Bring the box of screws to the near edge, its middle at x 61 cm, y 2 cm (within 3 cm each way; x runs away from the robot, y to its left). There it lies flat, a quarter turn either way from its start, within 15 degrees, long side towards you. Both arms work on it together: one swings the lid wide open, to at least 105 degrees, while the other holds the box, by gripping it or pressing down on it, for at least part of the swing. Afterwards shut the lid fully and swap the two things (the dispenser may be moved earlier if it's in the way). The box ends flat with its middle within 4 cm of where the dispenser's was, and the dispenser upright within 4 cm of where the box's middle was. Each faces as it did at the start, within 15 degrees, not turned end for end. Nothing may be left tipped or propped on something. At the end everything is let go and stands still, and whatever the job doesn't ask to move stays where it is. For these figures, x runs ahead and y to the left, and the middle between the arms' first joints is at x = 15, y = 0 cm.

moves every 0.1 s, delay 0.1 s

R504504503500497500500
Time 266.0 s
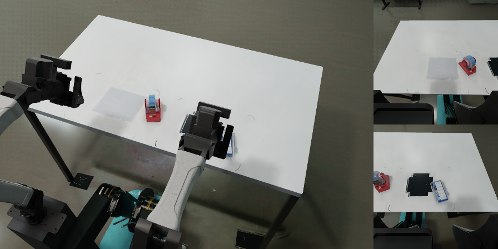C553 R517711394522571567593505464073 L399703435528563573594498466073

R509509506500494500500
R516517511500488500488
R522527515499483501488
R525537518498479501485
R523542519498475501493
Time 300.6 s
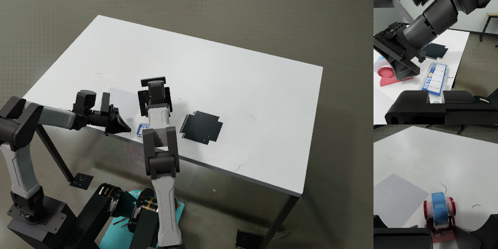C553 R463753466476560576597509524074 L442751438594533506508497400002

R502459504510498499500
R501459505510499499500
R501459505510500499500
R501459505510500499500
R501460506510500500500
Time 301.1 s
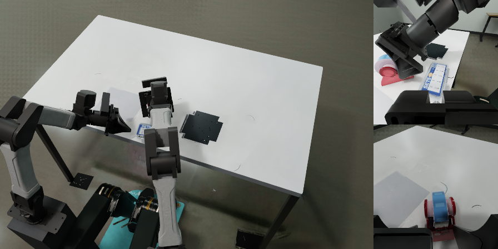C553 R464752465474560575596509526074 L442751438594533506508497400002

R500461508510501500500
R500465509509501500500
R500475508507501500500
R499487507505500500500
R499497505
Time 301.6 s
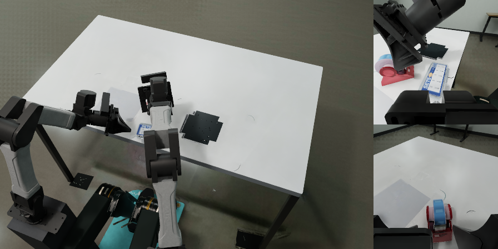C553 R464743466474554580596507527074 L442751438594533506508497400002

R500500503
R500501503
R499502502
R499502502
R499502502
R499502501
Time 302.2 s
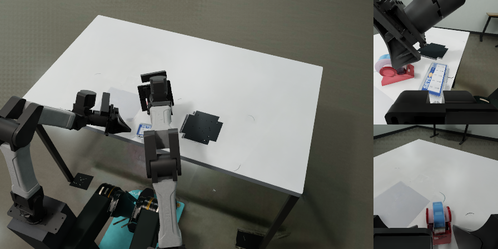C553 R464742467474553581596507527074 L442751438594533506508497400002

R499503501
R499504500
R499505500
R500505500
R500506499
R500506499
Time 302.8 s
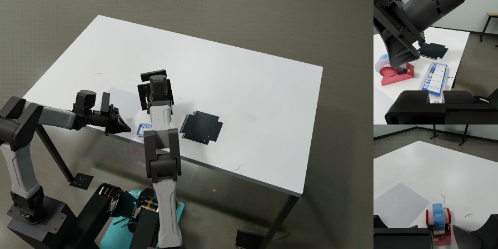C553 R464741467474553581596506527074 L442751438594533506508497400002

R500506499
R503505500499497500500
R506504500499494500500
R508502503499493500500
R508500505499492500500
R504501506499494500500
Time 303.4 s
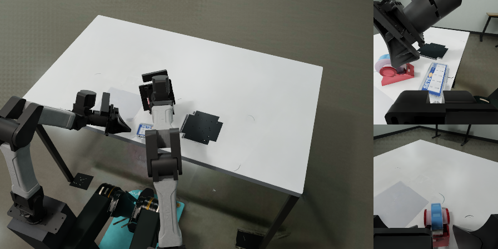C553 R466742469471552580595505530074 L442751438594533506508497400002

R498504503498495501500
R495507500497496501500
R494509500496497501500
R494508501496497501500
R494506501496498501500
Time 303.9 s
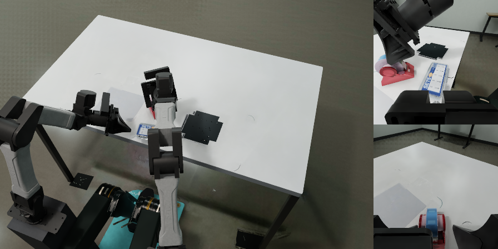C553 R466742473470551580594505533074 L442751438594533506508497400002

R495505498496498501500
R496505495497498501500
R497505494497498501500
R497506494497498501500
R497506494497498501500
R497505494497498501500
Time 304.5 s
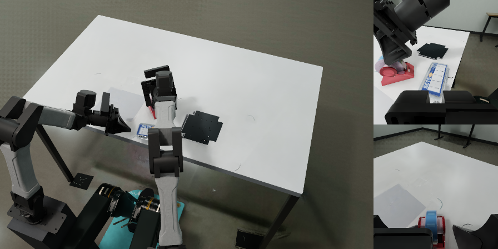C553 R466742473469552580594505533074 L442751438594533506508497400002

R498505495497499500500
R499504496
R500503497
R500501499
hold
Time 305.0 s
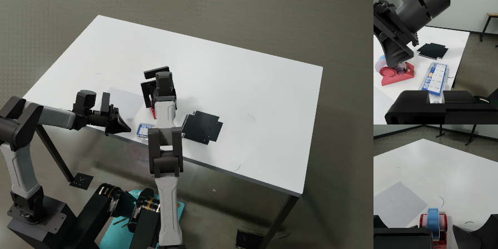C553 R466743472468554578594507534074 L442751438594533506508497400002

hold
R499500500
R498500500
R496501500500499500500
R495501501
R494504503
R494507505
R493510508
R493510510
R493506511
R493501512
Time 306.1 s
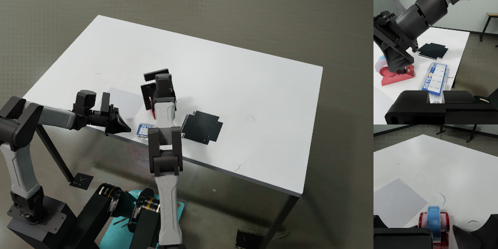C553 R465749473468556576594507534074 L442751438594533506508497400002

R494497512504500501500
R494496512504500501500
R494498511503500501500
R494498513504500501500
R494496511504500501500
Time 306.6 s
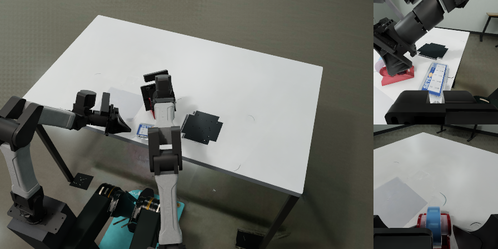C553 R464751475468556576594507535074 L442751438594533506508497400002

R494494509504500500500
R494491509504500501500
R495490509504500501500
R496490509504500501500
R496492508504501501500
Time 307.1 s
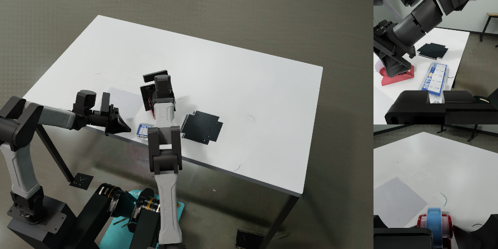C553 R464751475467556576593507535074 L442751438594533506508497400002

R496494506
R497497504
R499498503
R501499502
R503499502
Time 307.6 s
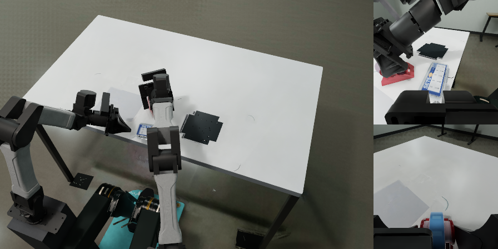C553 R462750476466553578593507535074 L442751438594533506508497400002

R502499501
R502499501
R502500500
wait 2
R501500500499500499493
R501500500499500499493
R501501499499500499487
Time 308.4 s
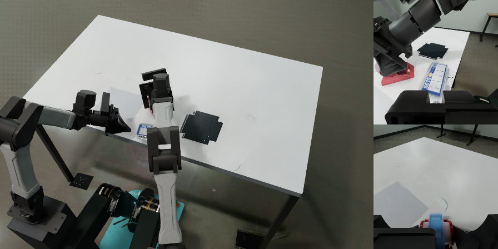C553 R462749477467552579594507535064 L442751438594533506508497400002

R501503497499499500487
R501503496498499500487
R500504496498499500487
R499504496498499499487
R499504496498499499493
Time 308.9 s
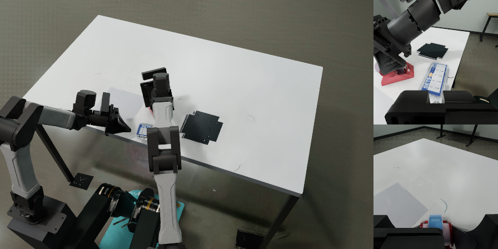C553 R462749478467552579594507535061 L442751438594533506508497400002

R500504497498500500493
R501496497498500500493
R501488497
R502472495
R504455495
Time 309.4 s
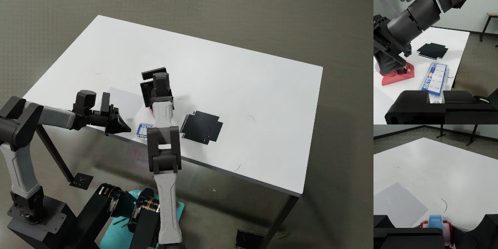C553 R462749477467554577594507535061 L442751438594533506508497400002

R516453490
R527451487504499500490
R538450484507499501490
R532452491508500501490
R531455492510500501490
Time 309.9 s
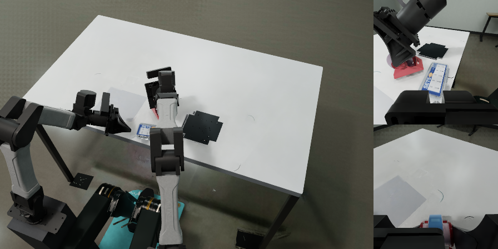C553 R472745470469561573594509533061 L442751438594533506508497400002

R528459491511498501490
R530463485510498501490
R521461493511497501490
R527457496513499500490
R531457494515500500490
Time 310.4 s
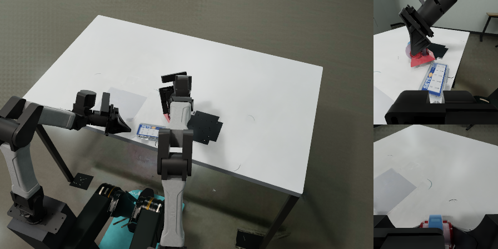C553 R484745462469563572595511531061 L442751438594533506508497400002

R534459488514500500490
R527459494514500500490
R528459497515501499490
R528460495515502499490
R532463488514503499490
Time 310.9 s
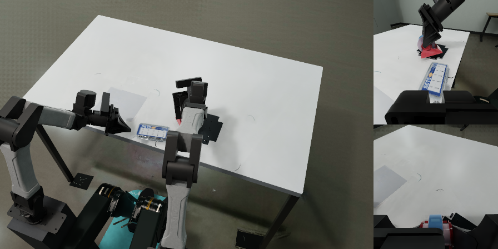C553 R496745454472562573596511527061 L442751438594533506508497400002

R527462494513502499490
R531462494514503498490
R531462493514503497490
R533466487513503498490
R527465493513502497490
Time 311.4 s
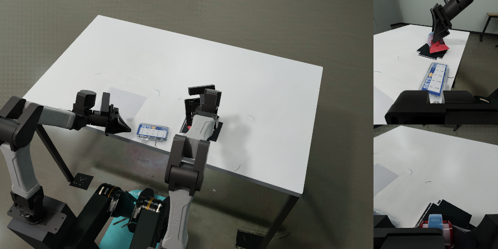C553 R508745446477562575597512520061 L442751438594533506508497400002

R530466494513503497490
R530467492513503497490
R533468487513504497490
R528468492512503497490
R531468492512503496490
